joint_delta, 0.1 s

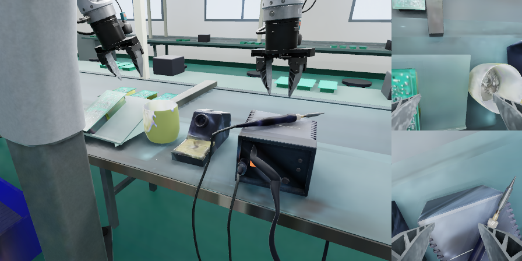R joints 70 -39 -104 -113 162 35 -35, 304 -407 164, 0 -11 -99, -36 -93 10, 49. L joints 2 -53 11 -136 -157 -11 73, 256 -6 169, 24 -21 -95, -6 -98 20, 80. Camera -305 -493 318, 82 41 -40, 44 -90 0

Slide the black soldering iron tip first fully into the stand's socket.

R678438325391587424492492 L459568493497454541548501
